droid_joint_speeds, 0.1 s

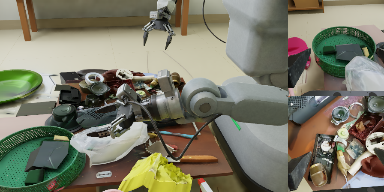R joints -137 26 88 127 34 -32 -49, 286 -307 193, 31 43 -85, 81 -58 0, 101. L joints 79 -78 -31 -115 -10 26 6, 532 202 177, 94 -17 -30, -17 -99 2, 101. Camera 465 834 613, -10 -86 -49, -99 12 0

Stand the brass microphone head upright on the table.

[0.00, 0.00, 0.00, -0.01, 0.01, 0.01, 0.01, 0.00, 0.00, 0.00, 0.00, 0.00, 0.00, 0.00, 0.00, 0.00]
